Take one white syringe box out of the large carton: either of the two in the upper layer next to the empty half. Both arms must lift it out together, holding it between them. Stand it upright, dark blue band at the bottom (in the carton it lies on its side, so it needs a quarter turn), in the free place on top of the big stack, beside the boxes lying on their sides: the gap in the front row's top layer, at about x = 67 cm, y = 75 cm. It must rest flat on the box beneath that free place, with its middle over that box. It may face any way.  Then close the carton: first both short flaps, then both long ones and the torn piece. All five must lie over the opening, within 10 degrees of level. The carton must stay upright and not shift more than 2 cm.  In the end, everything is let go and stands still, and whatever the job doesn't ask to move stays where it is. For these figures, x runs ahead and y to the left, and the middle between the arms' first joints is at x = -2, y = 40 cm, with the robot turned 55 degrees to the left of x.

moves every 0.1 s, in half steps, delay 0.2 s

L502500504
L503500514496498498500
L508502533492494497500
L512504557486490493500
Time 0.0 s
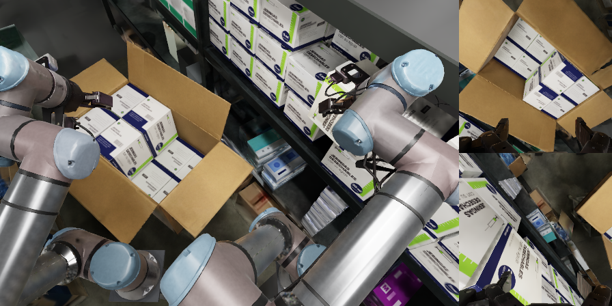C559 R576648371499589546400498502087 L407642372501586551400502499088

L517508581481484491500
L519518607475480488500
L522530632471474486500
L520546656465470486500
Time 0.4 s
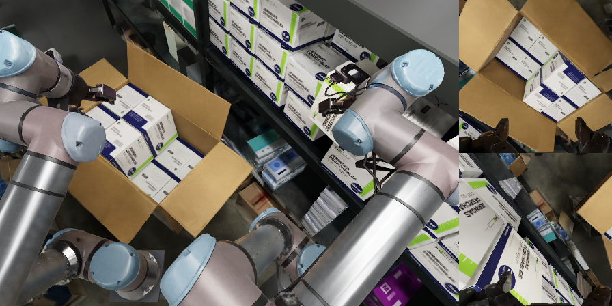C559 R576648371499589546400498502087 L408642378501589546400504495088

L517568677461466483500
L509592695459462481500
L501620708455458479500
L490648716453456479500
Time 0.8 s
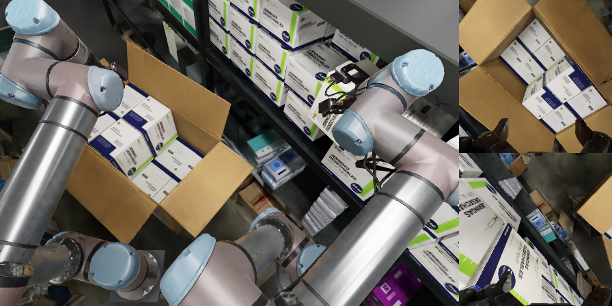C559 R576648371499589546400498502087 L410646393502593536401508485088

L487622666465464484500
L479644665463464484500
L469668662463462484500
L459702670459458481500
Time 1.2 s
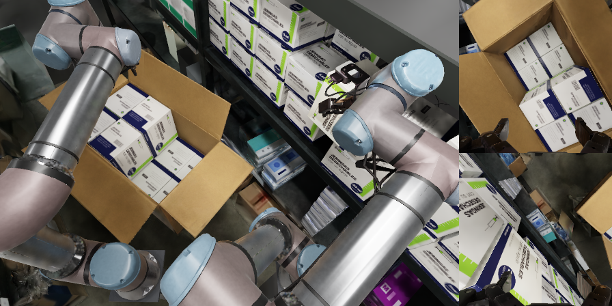C559 R576648371499589546400498502087 L410662420506598517407511465088

L463666632467466486500
L456688627467464486500
L450704619465462486500
L442726615463460484500
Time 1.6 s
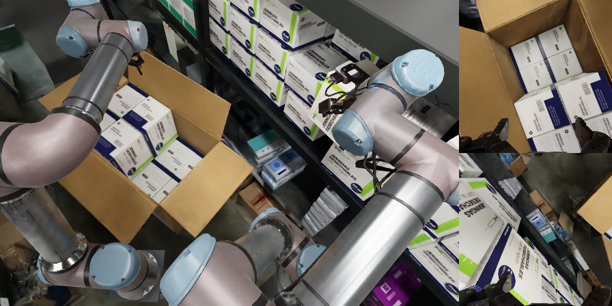C559 R576648371499589546400498502087 L406682438511599503415511449088

L454684587471468488500
L451690575471468488500
L452688563473470488500
L450690555473470488500
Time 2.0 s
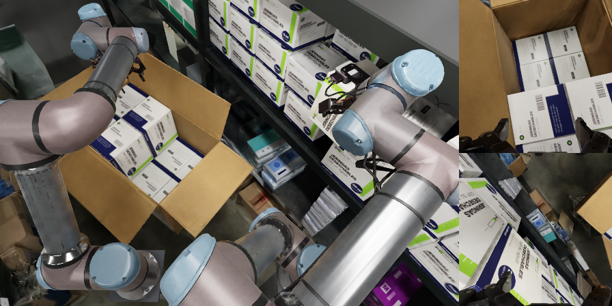C559 R576648371499589546400498502087 L400706452517598491424507436088

L451682545475472490500
L458656533479476491500
L469618522484482493500
L479578513490488495500
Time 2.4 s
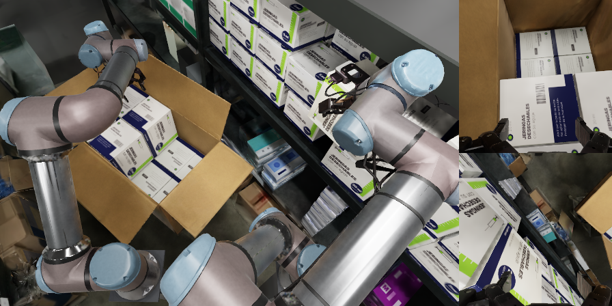C559 R576648371499589546400498502087 L395728458523596483432503426088

L488546507494492498500
L494524504
L496512504
L498506502
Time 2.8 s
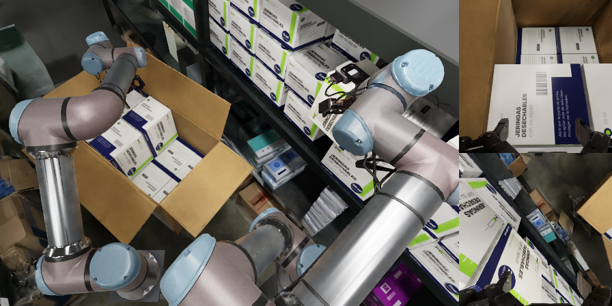C559 R576648371499589546400498502087 L392739460526594480437501422088

L498504502
hold
hold
hold
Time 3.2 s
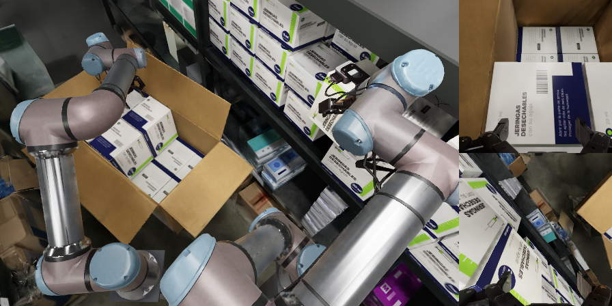C559 R576648371499589546400498502087 L392740461526594479438500422088

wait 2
R496500506500498500500
R486498523500492498500
R467494548500482496500
R443492580502470494500
R411490612503458492500
R373494640505448490500
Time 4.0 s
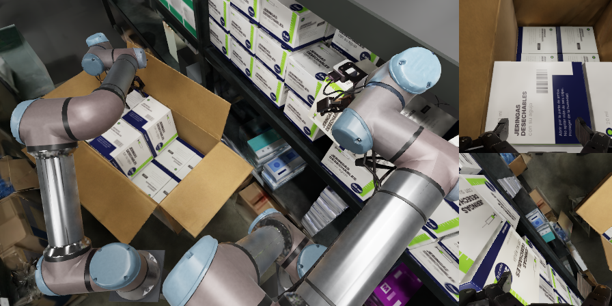C559 R575648373498589546400498500087 L391740461527594479438500422088

R329498659507440490500
R285506668509436489500
R319508631507450492500
R289514625509448493500
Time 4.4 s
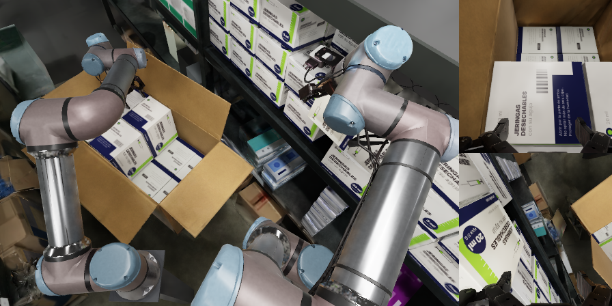C559 R561647389492588546402502479087 L391740461527594479438500422088

R260522613509446493500
R304520585508458495500
R275526578508454495500
R262530561508456497500
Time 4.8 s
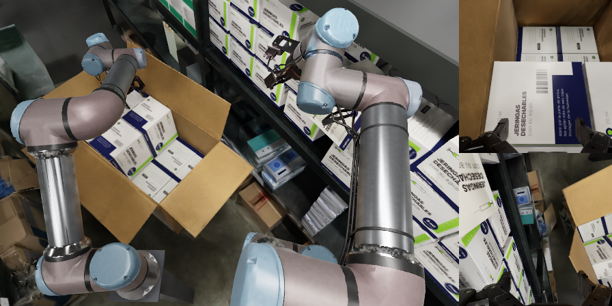C559 R539649403485588546409505460087 L391740461527594479438500422088

R252534548508456497500
R265534533508460499500
R312528520506468498500
R373518510506478498500
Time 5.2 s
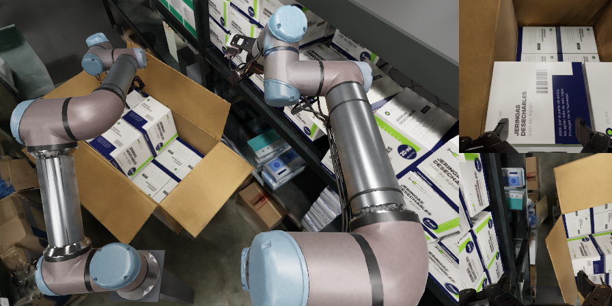C559 R508653413477586545419509442087 L391740461527594479438500422088

R424510505504488500500
R460504503502494500500
R482502503
R492500501
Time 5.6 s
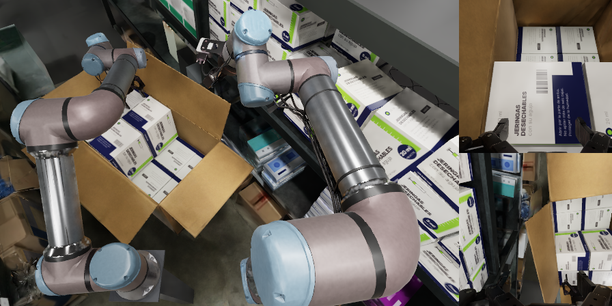C559 R490655415473585544426511434087 L391740461527594479438500422088

hold
hold
hold
hold
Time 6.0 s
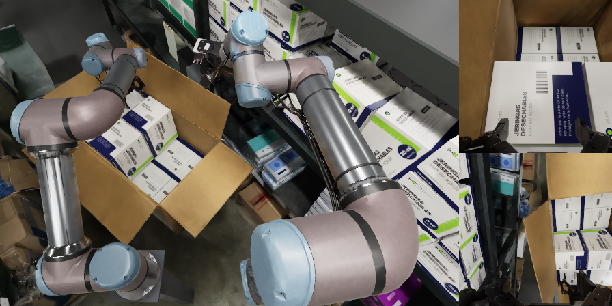C559 R488656415472585544427511433087 L391740461527594479438500422088

R493506510
R472528532500498498500
R436560566502496498500
R391602599502494498500
R344650626504492498500
R367632604504492498500
R333670607504492498500
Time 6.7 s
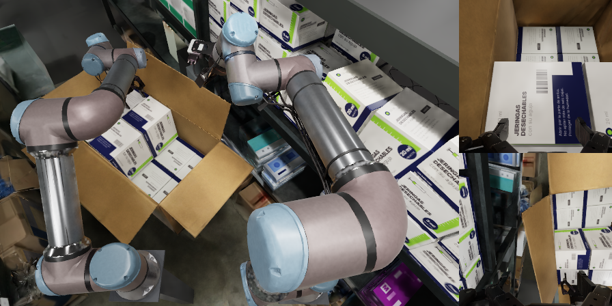C559 R484660420472585545427512432087 L391740461527594479438500422088

R305710600504490498500
R339676576504492498500
R311714566504490498500
R359662541504494500500
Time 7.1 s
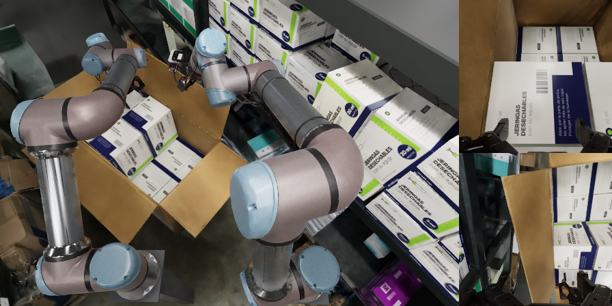C559 R465678434471585545430514430087 L391740461527594479438500422088

R336698529504492500500
R323724513504492500500
R357684505504494500500
R356696493504494500500
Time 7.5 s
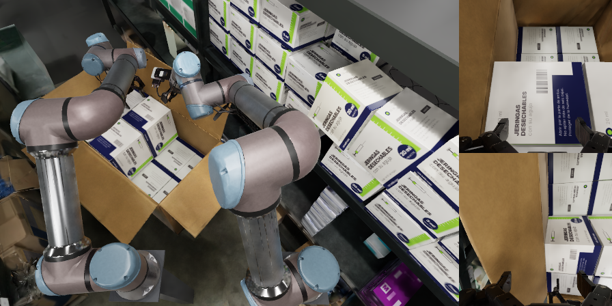C559 R442704442470584546433515428087 L391740461527594479438500422088

R373680484504494500500
R397652481504494500500
R427608483
R457568487
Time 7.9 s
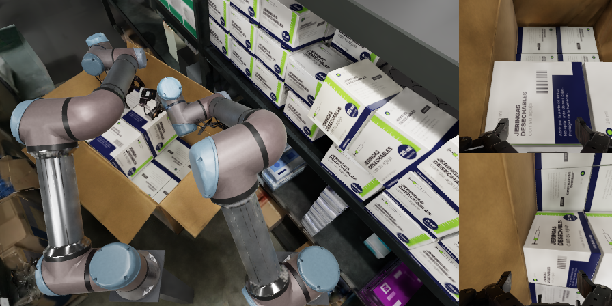C559 R424727442469583546435516426087 L391740461527594479438500422088

R478536493
R490518495
R496508498
R498504500
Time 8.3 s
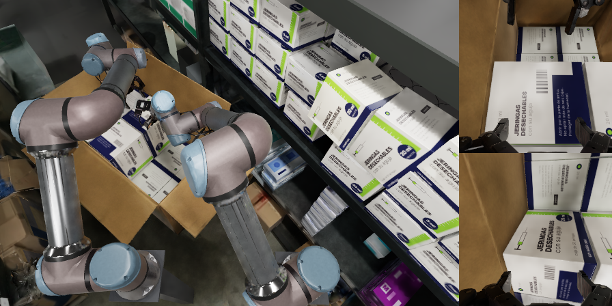C559 R418737440468582547436517425087 L391740461527594479438500422088

hold
hold
hold
hold
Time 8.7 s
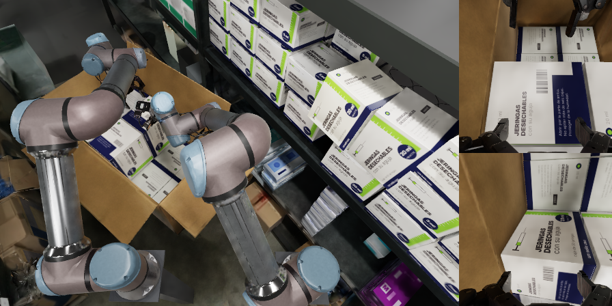C559 R417738440468582547436517425087 L391740461527594479438500422088

R494506506500500500460
R485512513498500500460
R479518519498500500460
R472522524
R470524526500500500460
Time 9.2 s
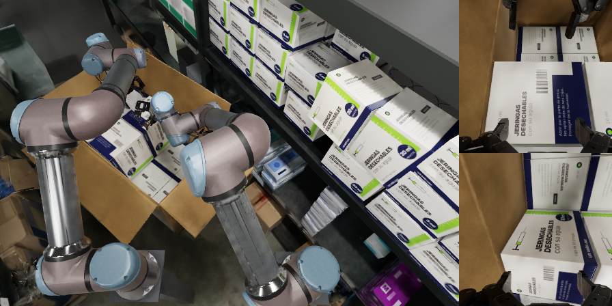C559 R416739441468582547436517425080 L391740461527594479438500422088

R468526526500500500460
R468526528500500500460
R475520520500500500460
R477522521500500500465
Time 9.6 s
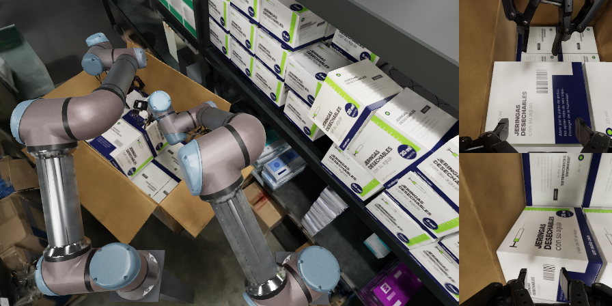C559 R413741444468583546436517425041 L391740461527594479438500422088

R477524519500500500479
R475528518500500500492
R481532515500500500493
R487536509
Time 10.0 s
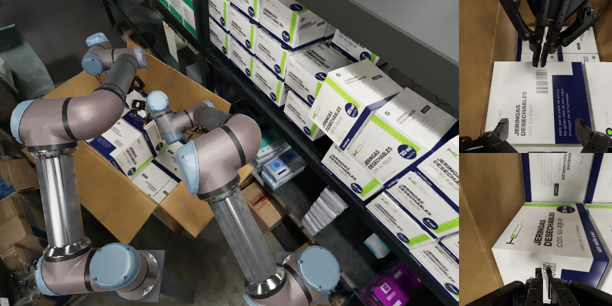C559 R410744447468582546436517425004 L391740461527594479438500422088

R492534505
R496530502
R500524500
R502518498
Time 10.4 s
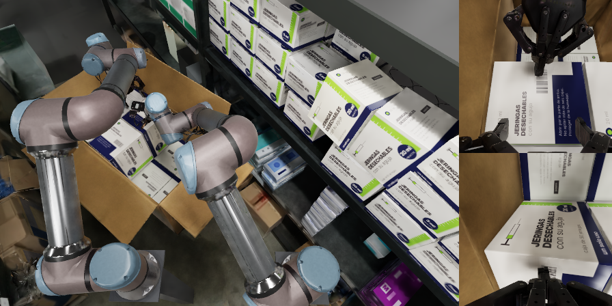C559 R408747448468583546436517425001 L391740461527594479438500422088

R509512493
R515510487
R521508481
R525504480
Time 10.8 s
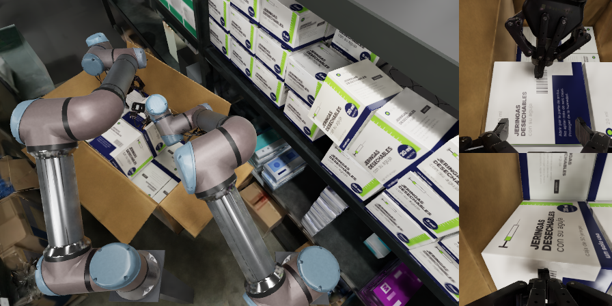C559 R408750448467582547436517425001 L391740461527594479438500422088

R525504480
R523504481
R521504483
R521504483
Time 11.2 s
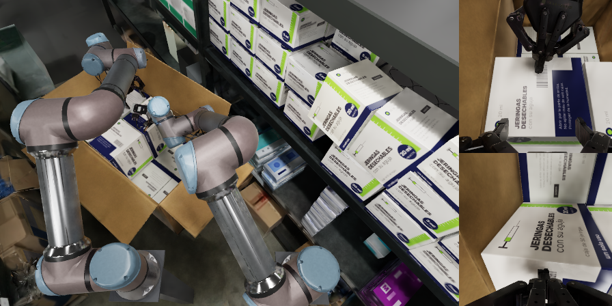C559 R410750446467582547436517425001 L391740461527594479438500422088

R519504485
R519504485
R517504487
R517504487
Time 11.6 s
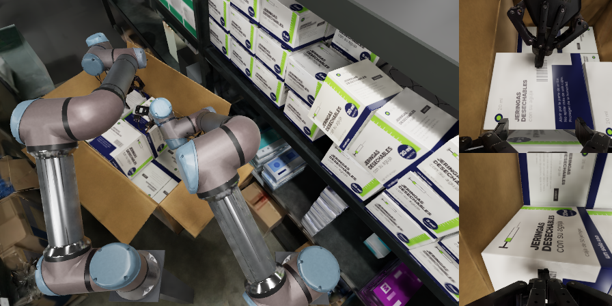C559 R412750445467582547436517425001 L391740461527594479438500422088

R513504489
R513506489
R513506491
R511506491
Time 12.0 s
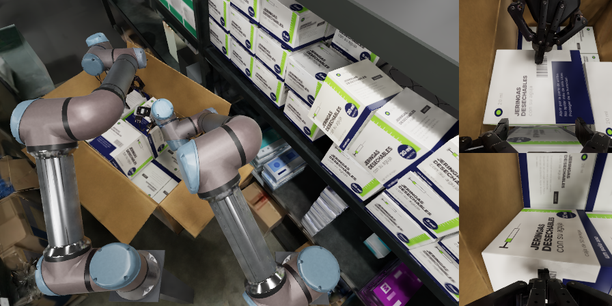C559 R414750443467582547436517425001 L391740461527594479438500422088

R511506491
R511506491
R511506491
R511506491
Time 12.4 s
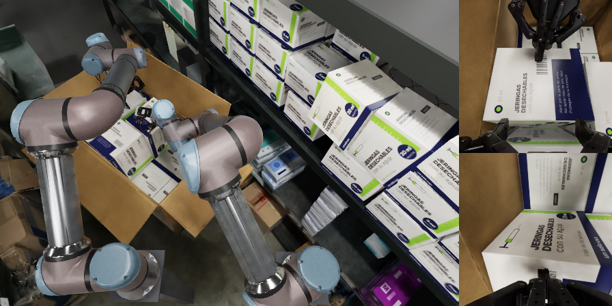C559 R415750443467582547436517425001 L391740461527594479438500422088

R510506493
R510506493
R510506493
R511506491
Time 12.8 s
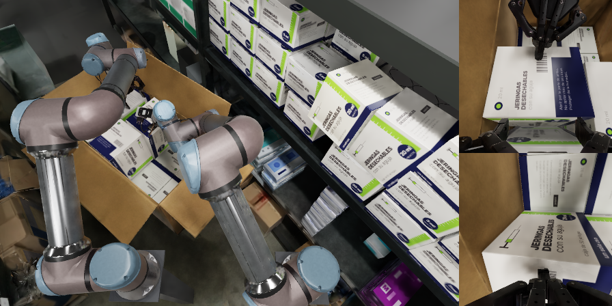C559 R415750442467582547436517425001 L391740461527594479438500422088

R511506491
R511506491
R509504493
R506504494
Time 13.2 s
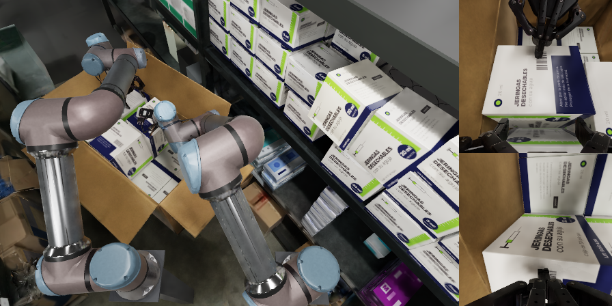C559 R416750441467582547436517425001 L391740461527594479438500422088

R504504496
R504504496
R504504496
R504504496
R504504496
R504504498
R502504498
R502504498
R502504498
R502504498
R502504498
R504504498 L500512502504500504500
R504506496 L498524502507500509500
R504506496 L498536504509500513500
R504506496 L498540506513500515500
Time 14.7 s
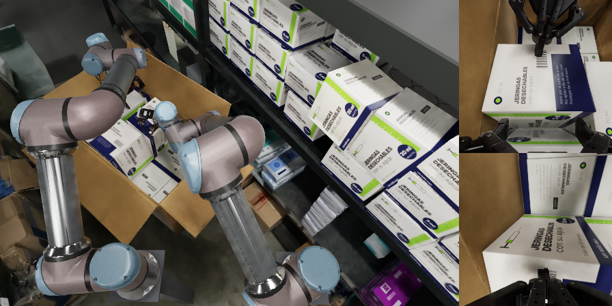C559 R417750441467582547436517425001 L391741461526594479438500422088

R504506496 L498532504511500513500
R502504498 L498534504511500515500
R502504498 L498534504511500515500
R502504498 L498538506513500517500
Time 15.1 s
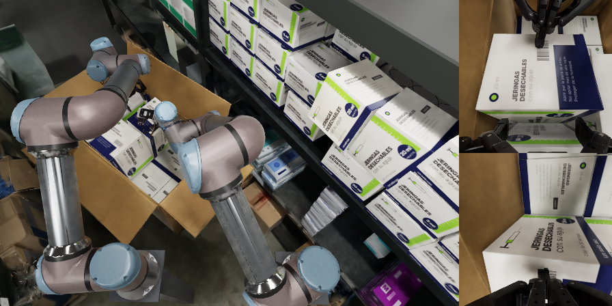C559 R417750441467582547436517425001 L391746461521596483438500422088

R502504498 L498540506513500517500
R502504498 L500542504511500513500
R502504498 L502542500507500509500
R502506496 L504538498506500506500
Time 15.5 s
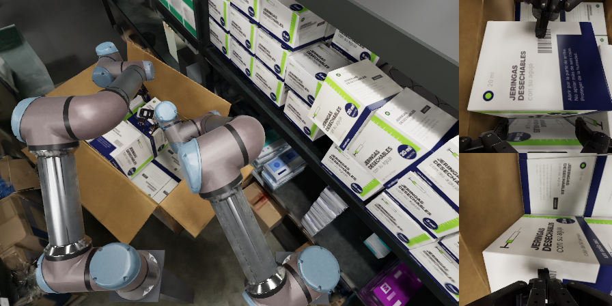C559 R417750441467582547436517425001 L391750461515598487438500422088

R504494496 L504526498
R506482494 L504518498
R509470493 L502510498
R509470493 L500506498
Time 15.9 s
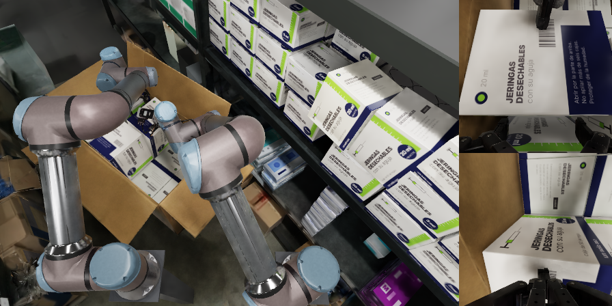C559 R417750441467582547436517425001 L391754462512599491438500422088

R517478489498500498500 L500504500
R523488485
R531500480496500496500
R536506476496500496500
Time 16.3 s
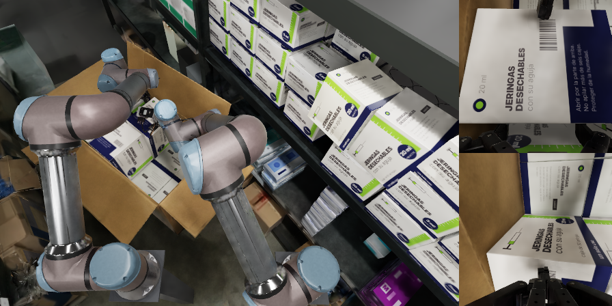C559 R418747440468583546436517425001 L391756461511599491438500422088

R535506478
R536510476
R536512476
R536514476
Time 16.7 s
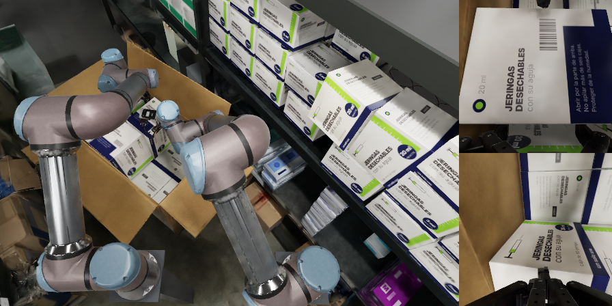C559 R421748437469584545436517425001 L391756461511599491438500422088

R529512480
R523520483
R517528489
R510528493
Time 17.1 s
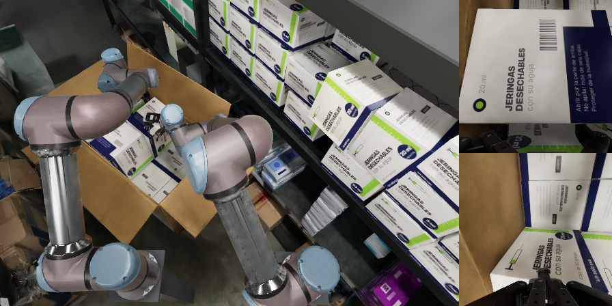C559 R426750434470584545436517425001 L391756461511599491438500422088

R504536498
R500542500
R496546504
R494546506
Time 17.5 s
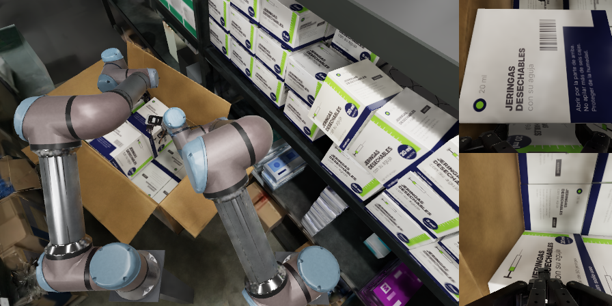C559 R427753433470584545436517425001 L391756461511599491438500422088

R494534506
R489530509
R485528511
R479518517 L506502494
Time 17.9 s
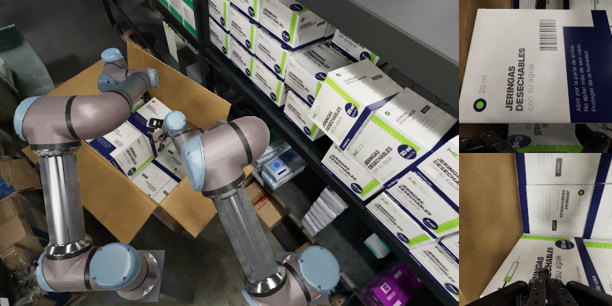C559 R426759434470584545436517425001 L391756462511599491438500422088

R475510518 L511502491
R475502520 L515502487
R475500520 L519500485
R481498515 L517500489
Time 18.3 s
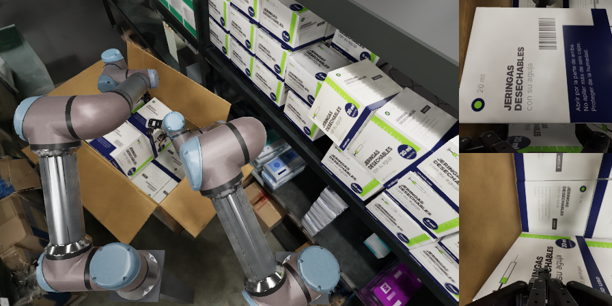C559 R425761435469584545436517425001 L391756461511599491438500422088

R485498511 L515500491
R490490507 L514494493
R492484503 L512488495
R492474503 L512480495
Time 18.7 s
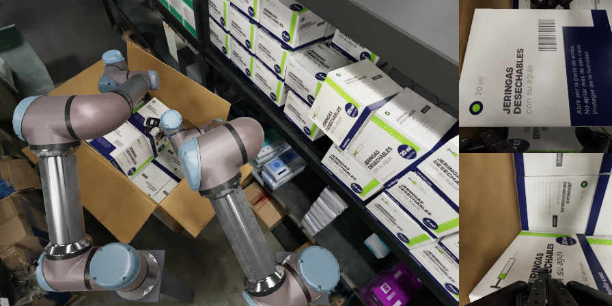C559 R422762437470584545436517425001 L392756460510599492438500422088

R492468503 L512474495
R492456505498500500500 L512470495496500496500
R496448504498500498500 L516466493494500494500
R500440500496500496500 L519466489493500491500
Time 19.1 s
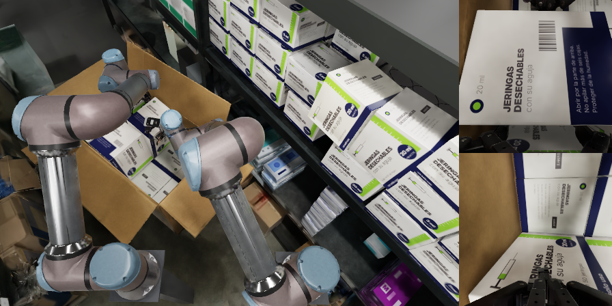C559 R423761437471585544436517425001 L392755460510599491438500422088

R502436496496500494500 L521466487493500490500
R504434494496500494500 L523466485493500488500
R504434494496498494500 L523466485493500488500
R505434492496498494500 L523466485491500487500
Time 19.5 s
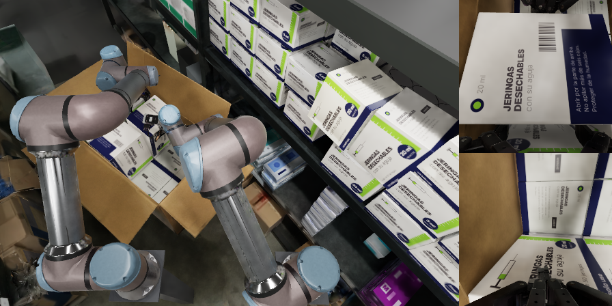C559 R423758436473587542436516425001 L393751459512599490438500422088

R504436494496498494500 L523468485491500489500
R504434494496500494500 L523468485491502489500
R504434494496500494500 L525468486491502489500
R505434492496500494500 L525466486491502489500
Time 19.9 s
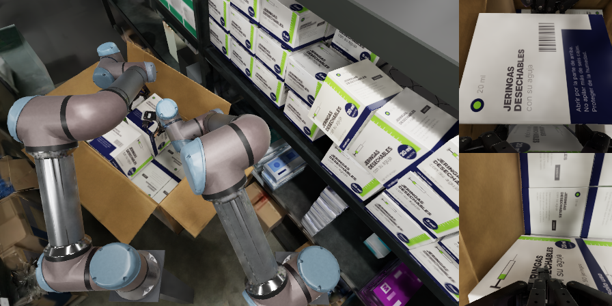C559 R425751435476589539437516424001 L395747458517598487438500422088

R505434492496500494500 L525466484491500487500
R505434492496500494500 L525466484491500487500
R505434492497498492500 L525466484493500488500
R505434492497498492500 L525466484493500488500
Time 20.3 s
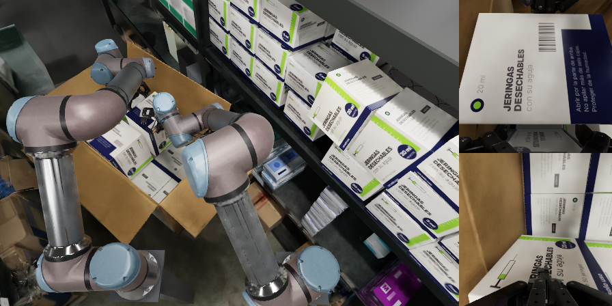C559 R427747434479591537437517424001 L396744457520597484438500422088

R504436494496498494500 L525466484493500490500
R500448496 L523474487495500492500
R498458500 L519480489494500494500
R494468502 L516488493
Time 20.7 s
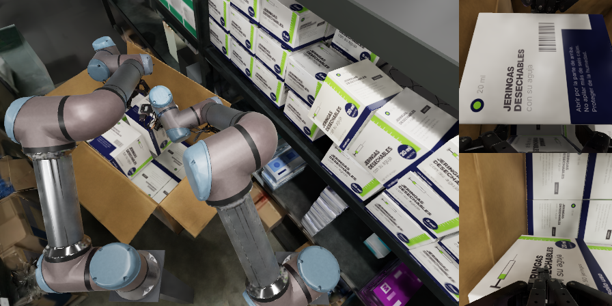C559 R428740432484593534438517423001 L398740455524595481438500422088

R492474503 L514492495
R492478503 L512494495
R492480505 L512496495
R492482505 L512498497
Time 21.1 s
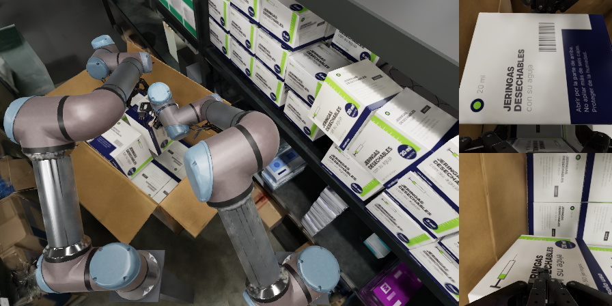C559 R429738432485593533438517423001 L399738455525595480438500422088

R492482505 L512498497
R492482505 L512498497
R490482505 L512498497
R492482505 L512498497
R492484503 L512498497
R492484503 L512498497
R492484503 L512498497
R492484503 L512498497
R492484505 L512498497
R494474502 L514490493
R496466500 L517480491
R500456496 L521470487
R504448494 L525460486
R507444492 L529456482
